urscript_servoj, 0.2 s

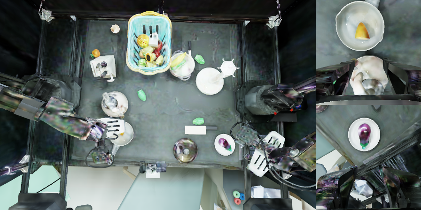R joints 53 -21 43 8 66 90, -211 -358 145, -10 -4 -99, 78 -62 -5, 38. L joints -26 -4 29 -1 64 57, -129 191 130, -2 2 -100, -14 99 2, 45. Camera -101 7 717, 10 -1 -99, 3 -100 1
servoj([0.9298, -0.3721, 0.7454, 0.1441, 1.1466, 1.5637]) # right
rq_move(97) # right
servoj([-0.4463, -0.0635, 0.5092, -0.0252, 1.1103, 0.9877]) # left
rq_move(69) # left

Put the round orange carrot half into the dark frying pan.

rq_move(96) # right
servoj([-0.3720, -0.1880, 0.4991, -0.0551, 1.2040, 1.0084]) # left
rq_move(73) # left
